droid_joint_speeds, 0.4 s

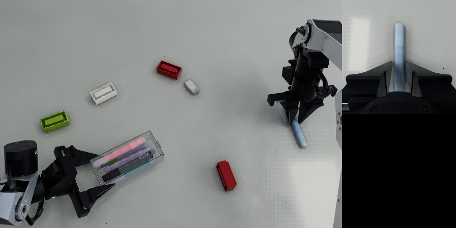R joints -7 141 112 -79 4 -13, 385 -360 16, -34 -3 -94, -11 99 1, 24. L joints -7 107 22 36 46 39, 277 123 24, 35 -78 -52, 91 41 0, 72. Camera 31 -16 719, 49 -3 -87, -7 -100 0

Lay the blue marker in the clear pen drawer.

[0.00, -0.03, 0.02, -0.02, 0.00, 0.00, 0.99, 0.00, 0.00, 0.00, 0.00, 0.00, 0.00, 0.29]
